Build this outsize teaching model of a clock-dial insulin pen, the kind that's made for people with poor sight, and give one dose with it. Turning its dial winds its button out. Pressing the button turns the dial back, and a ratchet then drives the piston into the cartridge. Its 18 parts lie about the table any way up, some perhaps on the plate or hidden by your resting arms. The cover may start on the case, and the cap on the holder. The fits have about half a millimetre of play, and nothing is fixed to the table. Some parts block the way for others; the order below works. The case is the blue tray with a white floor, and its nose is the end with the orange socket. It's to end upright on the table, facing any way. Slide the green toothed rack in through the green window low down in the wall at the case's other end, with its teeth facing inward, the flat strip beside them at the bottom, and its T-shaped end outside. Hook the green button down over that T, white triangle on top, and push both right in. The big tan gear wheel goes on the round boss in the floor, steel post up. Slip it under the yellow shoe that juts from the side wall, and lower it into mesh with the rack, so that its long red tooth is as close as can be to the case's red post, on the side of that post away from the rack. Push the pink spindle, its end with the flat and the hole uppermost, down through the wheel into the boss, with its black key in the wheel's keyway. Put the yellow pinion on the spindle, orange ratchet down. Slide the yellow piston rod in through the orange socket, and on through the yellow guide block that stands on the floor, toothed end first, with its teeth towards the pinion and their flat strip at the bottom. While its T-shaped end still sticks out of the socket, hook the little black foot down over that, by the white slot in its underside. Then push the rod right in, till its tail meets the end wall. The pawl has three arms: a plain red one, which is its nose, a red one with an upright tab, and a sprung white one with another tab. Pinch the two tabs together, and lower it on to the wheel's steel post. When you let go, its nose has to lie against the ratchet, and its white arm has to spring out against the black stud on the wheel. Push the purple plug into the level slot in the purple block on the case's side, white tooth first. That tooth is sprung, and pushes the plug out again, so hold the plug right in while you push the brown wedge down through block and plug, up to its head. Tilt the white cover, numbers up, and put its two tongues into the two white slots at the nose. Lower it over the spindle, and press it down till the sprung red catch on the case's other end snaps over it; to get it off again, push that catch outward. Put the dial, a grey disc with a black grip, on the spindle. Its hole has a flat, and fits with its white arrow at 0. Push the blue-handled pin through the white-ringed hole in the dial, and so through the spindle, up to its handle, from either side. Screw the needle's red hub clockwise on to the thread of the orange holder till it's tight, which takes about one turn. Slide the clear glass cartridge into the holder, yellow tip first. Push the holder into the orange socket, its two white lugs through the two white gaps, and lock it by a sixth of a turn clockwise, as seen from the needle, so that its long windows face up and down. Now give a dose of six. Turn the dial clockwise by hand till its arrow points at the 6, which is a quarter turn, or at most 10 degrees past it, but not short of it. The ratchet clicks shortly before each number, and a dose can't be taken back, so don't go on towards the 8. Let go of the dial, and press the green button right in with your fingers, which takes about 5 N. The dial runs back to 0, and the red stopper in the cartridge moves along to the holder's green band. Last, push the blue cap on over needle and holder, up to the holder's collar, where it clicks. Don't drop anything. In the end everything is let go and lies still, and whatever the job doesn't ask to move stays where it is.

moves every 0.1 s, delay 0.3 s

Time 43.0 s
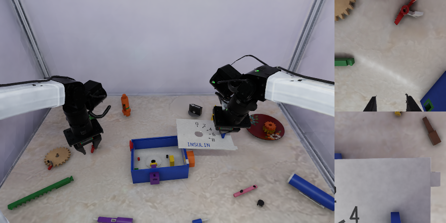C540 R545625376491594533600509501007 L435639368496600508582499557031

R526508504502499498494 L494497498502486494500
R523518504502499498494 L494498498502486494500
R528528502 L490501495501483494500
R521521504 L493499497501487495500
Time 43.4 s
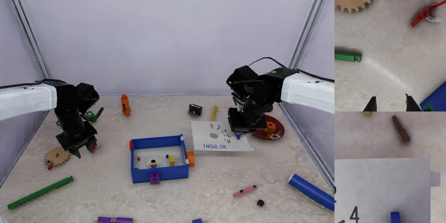C540 R557626375495594533600505500007 L431640365497600507574497568031

R513522507503499500494 L494498498502487494500
R505525509505498501494 L494499497502486494500
R506536507504498501494 L490501494501484494500
R504529506503499501494 L493499497502487495500
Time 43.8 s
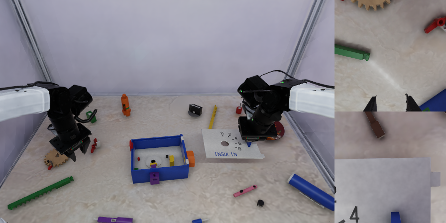C540 R567634374499595531600501498007 L427641363498600506563497577031

R504529509504499501494 L492499497502486494500
R500532512504499502494 L491501496502484494500
R501536510503499501494 L490502495501483494500
R501540508 L487502493501480494500
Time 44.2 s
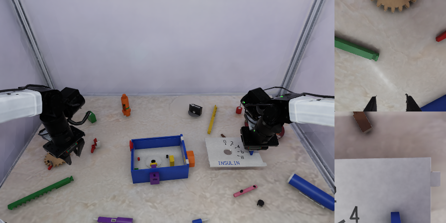C540 R570644373500595531600500499007 L423641360499600505553496585031

R498541508 L485502492501478493500
R496530508 L481504489501475493500
R496520507 L480503489501473493500
R496510507 L481503489501473493500
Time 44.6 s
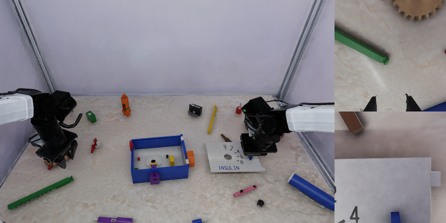C540 R572653374500594533600500500007 L418643357500600505537496593031

R496506506 L482504489500473493500
R497508503 L482505489500473493500
R498508501 L481505489500473493500
R498508500 L481505489500474492500
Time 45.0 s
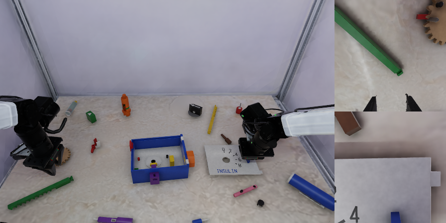C540 R571657375499594535600501500007 L410644352502600504511496599031

R499506499 L481504489501474492500
R499503499 L483504490501476493500
L487504491501479494500
L490503494501482494500
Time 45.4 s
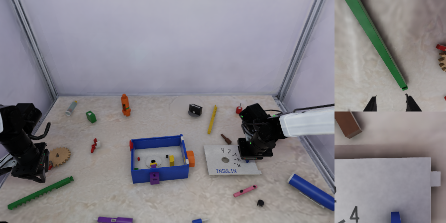C540 R571659376499594535600501500007 L403646347505600503483497599031

L495502498501488495500
L496501499501490495500
L497501500501492496500
L496502499501491496500
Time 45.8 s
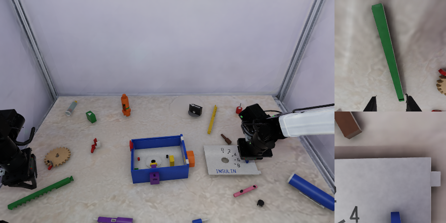C540 R571659376499594535600501500007 L397648343507600504462499593031

L496502499501491496500
L496501499501492496500
L496501499502492496500
L498500500502494496500
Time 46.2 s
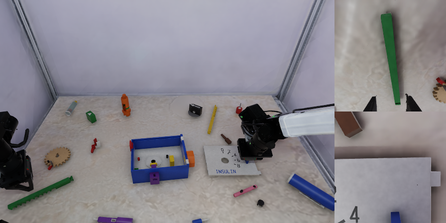C540 R571659376499594535600501500007 L395648341508600504454500589031

L501500501502496497500
L503499503502498497500
L503500503502499497500
L503500503502500497500
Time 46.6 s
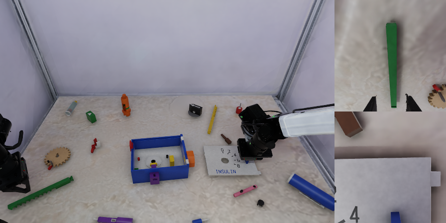C540 R571659376499594535600501500007 L392649340509599505448501585031

L503500503502500497500
L503499503
L502499502
hold
